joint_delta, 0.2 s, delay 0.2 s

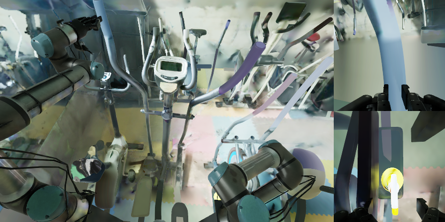R joints 29 15 114 -222 -91 -58, 250 -558 505, 2 -4 -100, 4 100 -4, 75. L joints 77 -79 93 -194 -99 0, 729 313 1602, 93 -37 0, 37 93 1, 25. Camera -96 -59 1912, 64 2 -77, 4 -100 2

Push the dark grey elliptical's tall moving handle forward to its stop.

R500500500500500500501 L501522475504499500499
